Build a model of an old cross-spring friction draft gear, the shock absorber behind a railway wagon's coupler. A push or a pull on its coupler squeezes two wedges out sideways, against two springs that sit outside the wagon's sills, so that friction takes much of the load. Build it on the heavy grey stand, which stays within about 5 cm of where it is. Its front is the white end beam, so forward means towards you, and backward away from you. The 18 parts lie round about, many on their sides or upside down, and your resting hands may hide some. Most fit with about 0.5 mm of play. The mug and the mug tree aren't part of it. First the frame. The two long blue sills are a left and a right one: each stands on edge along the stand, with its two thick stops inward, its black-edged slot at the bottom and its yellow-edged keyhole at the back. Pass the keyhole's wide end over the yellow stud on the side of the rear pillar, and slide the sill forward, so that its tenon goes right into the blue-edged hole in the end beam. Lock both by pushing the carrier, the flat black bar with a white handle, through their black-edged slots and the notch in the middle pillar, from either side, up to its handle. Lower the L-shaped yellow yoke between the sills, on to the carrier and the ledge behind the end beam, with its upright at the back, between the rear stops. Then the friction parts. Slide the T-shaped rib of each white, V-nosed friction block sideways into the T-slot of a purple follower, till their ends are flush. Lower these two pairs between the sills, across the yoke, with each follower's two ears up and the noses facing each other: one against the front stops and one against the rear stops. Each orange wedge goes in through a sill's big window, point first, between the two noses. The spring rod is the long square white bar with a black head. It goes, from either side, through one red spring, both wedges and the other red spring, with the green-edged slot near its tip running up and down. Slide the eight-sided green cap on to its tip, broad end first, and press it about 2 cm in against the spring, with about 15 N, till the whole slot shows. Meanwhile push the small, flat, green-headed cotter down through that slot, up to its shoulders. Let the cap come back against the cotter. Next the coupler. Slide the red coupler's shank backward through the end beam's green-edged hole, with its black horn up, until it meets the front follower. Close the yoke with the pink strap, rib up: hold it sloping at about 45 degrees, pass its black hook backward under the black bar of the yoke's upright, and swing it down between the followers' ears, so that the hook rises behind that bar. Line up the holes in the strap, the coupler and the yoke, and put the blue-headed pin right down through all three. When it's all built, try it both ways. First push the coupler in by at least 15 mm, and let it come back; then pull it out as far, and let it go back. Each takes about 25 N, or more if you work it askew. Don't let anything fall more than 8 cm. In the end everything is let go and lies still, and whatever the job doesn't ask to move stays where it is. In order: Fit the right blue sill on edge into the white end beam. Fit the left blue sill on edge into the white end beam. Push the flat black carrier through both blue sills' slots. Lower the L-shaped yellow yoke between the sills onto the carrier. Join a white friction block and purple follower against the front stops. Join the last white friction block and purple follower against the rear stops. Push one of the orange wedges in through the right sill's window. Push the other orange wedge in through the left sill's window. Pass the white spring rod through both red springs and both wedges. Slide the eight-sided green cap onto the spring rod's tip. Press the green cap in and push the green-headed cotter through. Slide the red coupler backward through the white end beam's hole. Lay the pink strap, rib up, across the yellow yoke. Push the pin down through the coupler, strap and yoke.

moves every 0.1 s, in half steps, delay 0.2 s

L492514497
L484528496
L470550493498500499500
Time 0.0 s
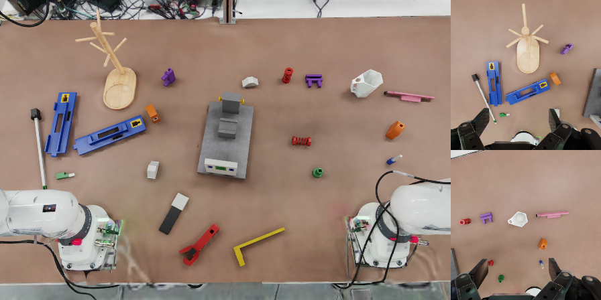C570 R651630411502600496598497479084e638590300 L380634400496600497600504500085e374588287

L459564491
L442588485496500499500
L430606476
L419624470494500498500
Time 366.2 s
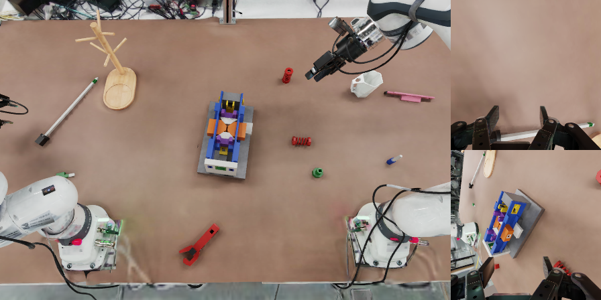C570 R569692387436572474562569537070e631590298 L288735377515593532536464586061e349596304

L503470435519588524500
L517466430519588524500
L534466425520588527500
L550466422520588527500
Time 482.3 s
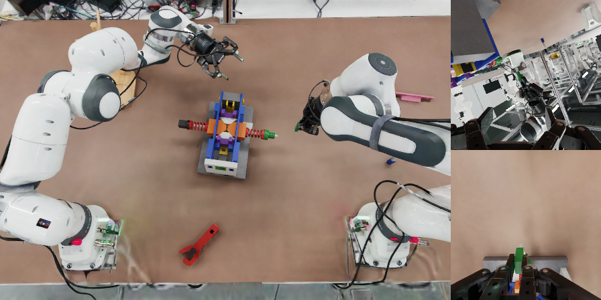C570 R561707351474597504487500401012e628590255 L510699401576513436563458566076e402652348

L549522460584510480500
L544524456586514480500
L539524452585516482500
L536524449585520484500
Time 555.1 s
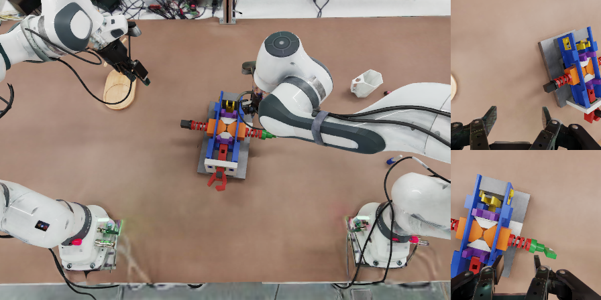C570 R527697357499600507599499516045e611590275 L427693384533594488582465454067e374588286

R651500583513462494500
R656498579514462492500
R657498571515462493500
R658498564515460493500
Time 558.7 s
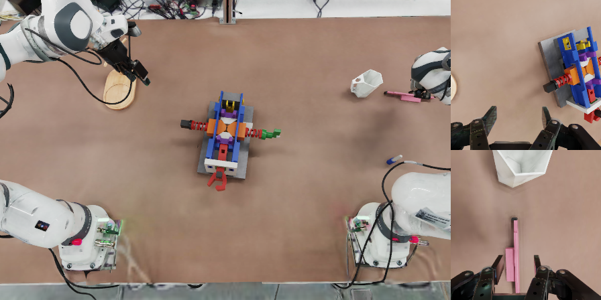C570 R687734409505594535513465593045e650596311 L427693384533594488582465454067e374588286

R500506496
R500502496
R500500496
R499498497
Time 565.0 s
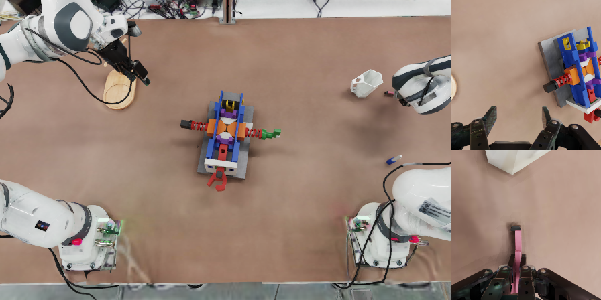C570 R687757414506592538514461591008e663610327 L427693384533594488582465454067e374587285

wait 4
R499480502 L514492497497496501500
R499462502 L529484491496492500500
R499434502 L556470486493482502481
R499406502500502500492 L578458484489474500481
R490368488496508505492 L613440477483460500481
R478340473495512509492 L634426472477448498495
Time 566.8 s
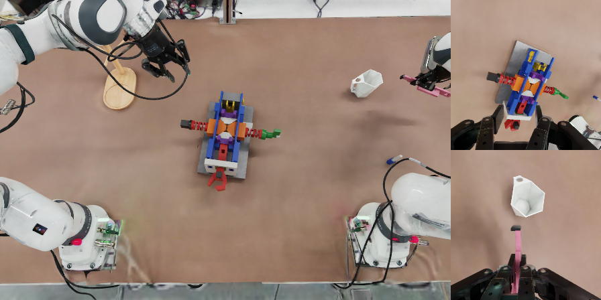C570 R671707396488597521537485592008e637587287 L470667373541591489587465534048e378587282

R426328452475534527492 L633474487472460494500
R418334457473536526492 L612506492479474494500
R404348460471536528492 L585530501485484494500
R388356463471536528492 L568540506489490494500
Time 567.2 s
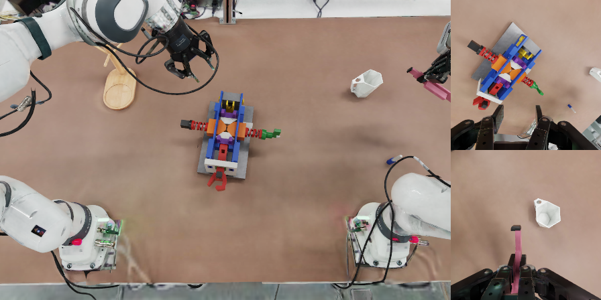C570 R660687385478597509551503586008e630587273 L485659368543590488578470556048e381588283

R366372470468536529492 L552530509492492493500
R348382474468536529492 L542516507493494491500
R332398477466536528492 L536506507495494492500
R325410478464536527492 L534500506495496492500
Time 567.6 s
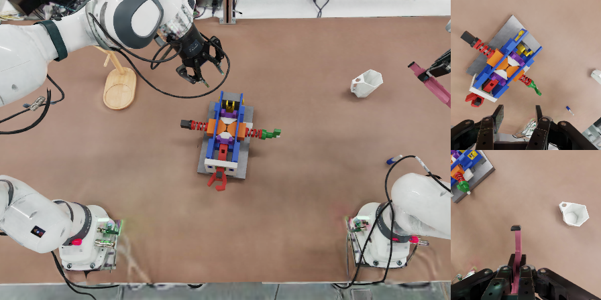C570 R644670374467594494564527572008e626587266 L491664368543590487576473559048e384588286

R318426480461534526492 L532500505496496492500
R315436481459534525492 L532500505495496492500
R314448485457532525492 L528502504496496494500
R311456486456532522492 L522502504
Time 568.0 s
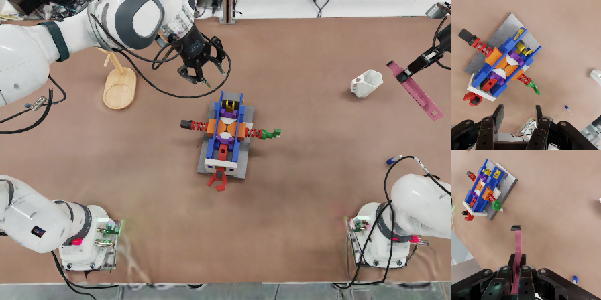C570 R619661366455587480572549550008e624588264 L492664368544589486575472560048e384589287

R310466490454530521492 L516502504
R307476493452528521492e522492538 L508500503
R307486497450526520492e527490555
R306490501450524520492 L498498499
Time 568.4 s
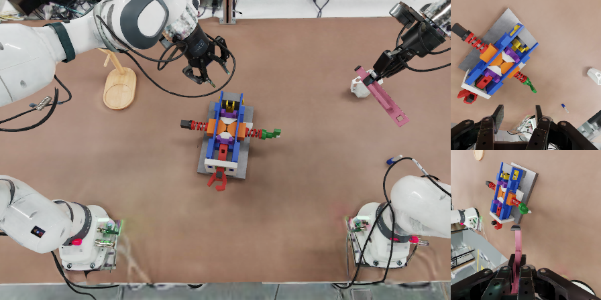C570 R592658359445577468574563523007e623588265 L495665368546588486573472562048e385589289

R303500513451524518492 L496498499
R303506521451522516492 L494498498
R303516532451520516492 L494498498
R303522538451520516492 L494498498
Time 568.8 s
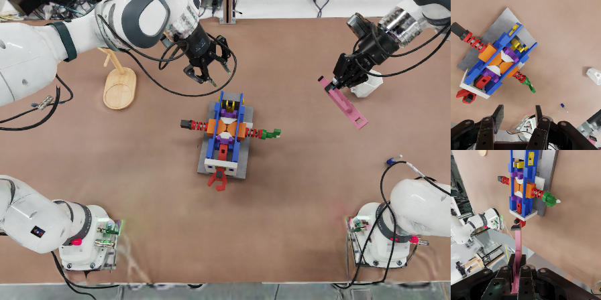C570 R566660354438564455573569497007e624587271 L496665369546588486573472562048e386589289

R305530554452518514492 L494498498
R307538568452516514492 L494498498
R311550584455514513492 L494498498
R316560596457512514492 L494498498
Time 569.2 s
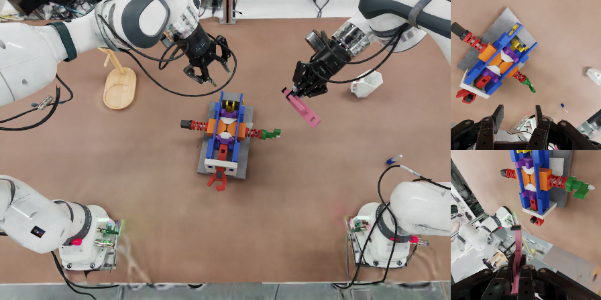C570 R541668353433552447571566475007e625588286 L496665369546588486573472562048e386589289

R327562599460512515492 L494498498
R340560599463510514492 L494500498
R367550590471510511492 L494500498
R387540582478508507492 L494502498
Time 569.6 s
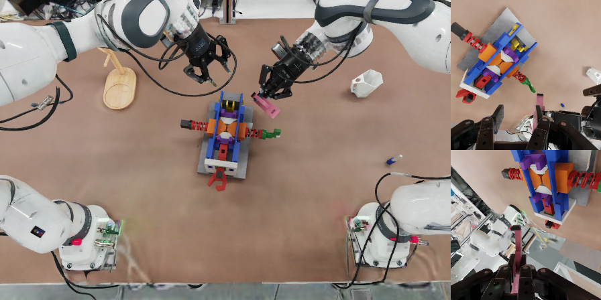C570 R517681359430537439568560458007e625597313 L496664369546587486573471562048e386589289

R412530570488508504492 L494502498
R426522562493506502492 L494504498
R447510551497506501492 L494504498
R460504545502506501492 L494504498
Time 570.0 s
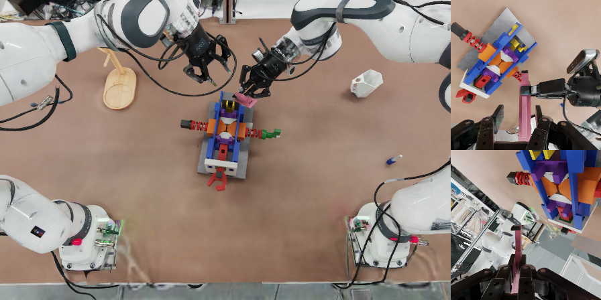C570 R505687365428528437566556450007e623607329 L496664369546587486573471562048e386589289

R470502540502506501492 L494502498
R475502538504506500492 L496502499
R476504536503506499492
R477504534503506499492
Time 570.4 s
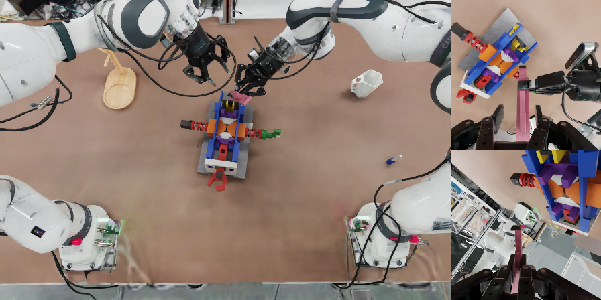C570 R503687366428527436566556450007e622610332 L495664369546588486573472562048e386589289

R479504528
R484506520
R490504511
R496502505
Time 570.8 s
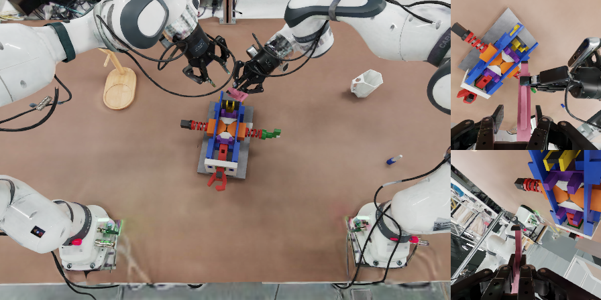C570 R501687369427529438565556449007e621610332 L495664368546588486573472562048e385589289

hold
hold
R503496497
R503496497
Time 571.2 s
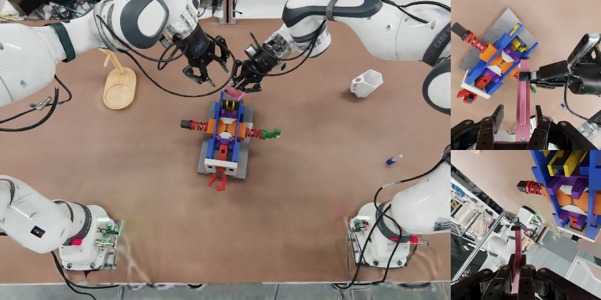C570 R500688371426528438565557449007e620612334 L495664368546588486573472562048e385589289

R503496497
R503496497
R503496497
R503496497
R503496497
R503496497
R503498497
R503498497
R503500497
R503500497
R503502497
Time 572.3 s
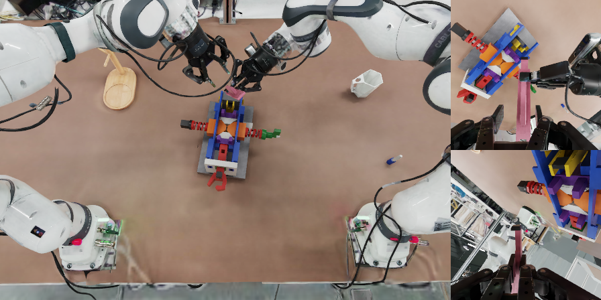C570 R500688371426528439565557449007e620612333 L495665369546588486573472562048e385589289

R503502497
R503502497 L510510502
R503500497 L518522502499500497500
L523534500
L530544498
L536544500
L539540499
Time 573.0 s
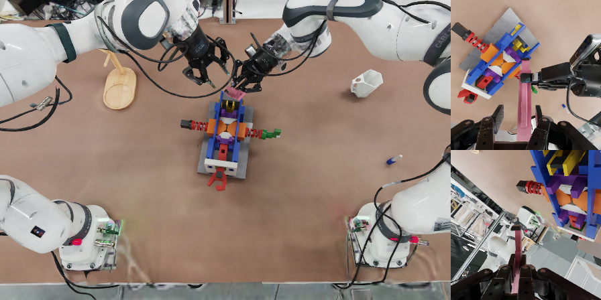C570 R500688370427529438565556449007e620611333 L495666368545588485573473562048e386589289

L536534500
L534528500502500494500
L532526499502500494500
L532524499502500494500
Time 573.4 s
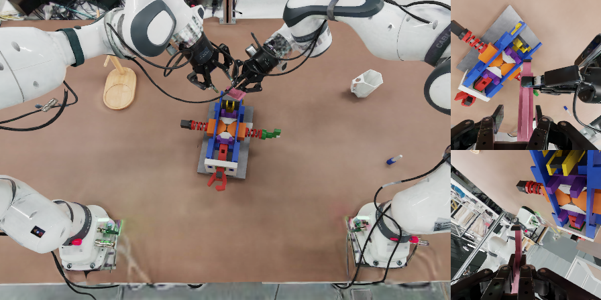C570 R500688370427529439565556449007e620611333 L497671368545588485573473562048e387590291

L530522498502500494500
L530520500502500494500
L528516500502500494495
L525514501502500494495
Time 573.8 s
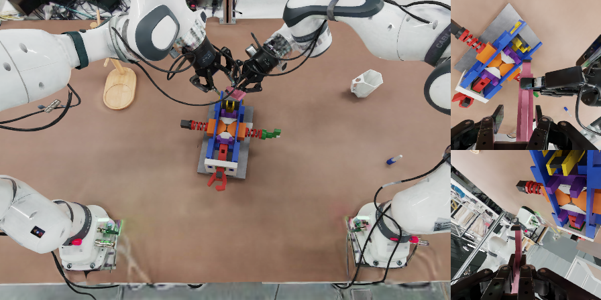C570 R500688370427529439565556449007e620611333 L499674367545588485573473563048e388590292

L525512501502500494489
L523510502502500494494
L523508502502500494489
L523508502502500494494
